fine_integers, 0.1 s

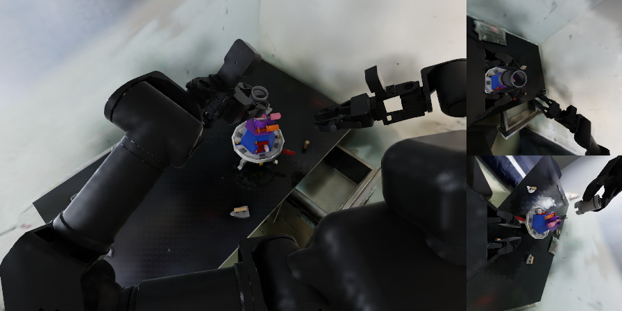R 419 -44 181, 35 74 -58, 91 -42 1, 26. L 414 166 319, 49 -68 -54, -86 -47 -19, 41. Camera -29 326 767, 54 -12 -83, -21 -98 1
41873,-4367,18109,-20433,-13079,-10618,2566,41430,16596,31876,20759,-13885,12754,4074

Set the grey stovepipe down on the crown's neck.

41881,-4373,18112,-20430,-13092,-10617,2638,43010,15244,30223,20639,-12955,12251,0
